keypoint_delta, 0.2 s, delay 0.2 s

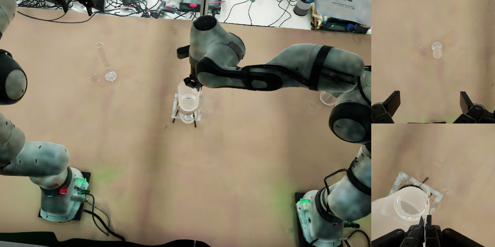R 71 962 613, 0 100 2, 92 -1 39, 4. L -381 769 810, 0 99 -10, 99 -1 -17, 88. Camera 1211, 2 90 43, 100 -2 0

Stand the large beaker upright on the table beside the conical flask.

R567477517506499497498500494 L470519493508495495520506539
